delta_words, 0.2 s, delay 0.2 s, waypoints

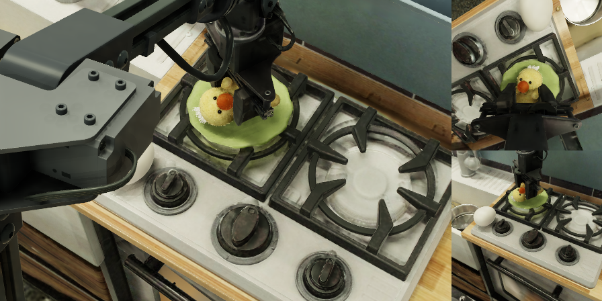R 10 533 390, 0 100 0, -52 0 86, 33. Camera 590, 0 85 53, 100 0 0

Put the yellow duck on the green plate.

R left 2 down 15 away 4 tipaway 0 open 23
